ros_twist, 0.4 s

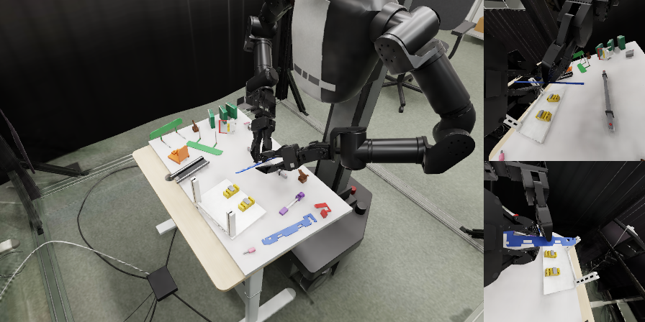R 263 -14 148, 56 66 -50, 33 -73 -60, 28. L 290 5 157, 56 -66 -50, 10 65 -75, 19. Camera 788 645 964, -40 -59 -70, -83 56 0

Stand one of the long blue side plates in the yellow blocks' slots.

right_twist: {linear: {x: -0.001, y: 0.000, z: -0.001}, angular: {x: 0.00, y: 0.00, z: 0.00}}
right_gripper: {position: 0.000}
left_twist: {linear: {x: 0.001, y: 0.001, z: -0.001}, angular: {x: 0.01, y: 0.01, z: 0.02}}
left_gripper: {position: 0.000}
